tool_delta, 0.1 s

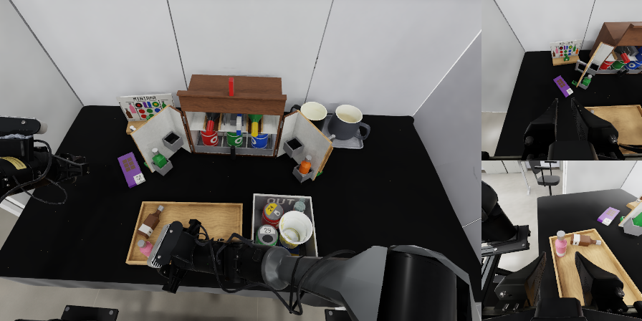R -176 560 147, -81 55 21, 25 0 97, 51. L -341 412 284, 3 73 68, 100 0 -5, 22. Camera 638, 0 82 57, 100 0 0

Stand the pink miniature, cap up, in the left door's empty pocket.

R501500507500500500499 L500500500500500500501
